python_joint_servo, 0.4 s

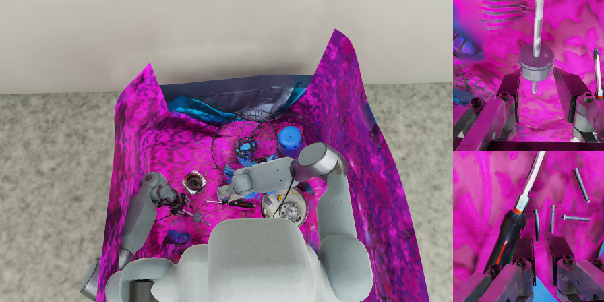R joints 2 83 -105 71 45 -27 -15, 334 11 18, 0 13 -99, 95 30 4, 11. L joints 62 -56 -5 -86 -141 16 -77, 267 192 73, -19 -34 -92, 87 -49 0, 29. Camera 36 47 1583, 31 -1 -95, -3 -100 0
right.servo_j([0.029, 1.453, -1.825, 1.234, 0.779, -0.475, -0.265])
right.gripper.move(0.011)
left.servo_j([1.085, -0.975, -0.094, -1.502, -2.464, 0.281, -1.346])
left.gripper.move(0.029)

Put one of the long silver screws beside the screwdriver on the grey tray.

right.servo_j([0.002, 1.444, -1.792, 1.220, 0.735, -0.485, -0.283])
left.servo_j([1.060, -0.900, -0.026, -1.555, -2.528, 0.223, -1.332])
left.gripper.move(0.030)
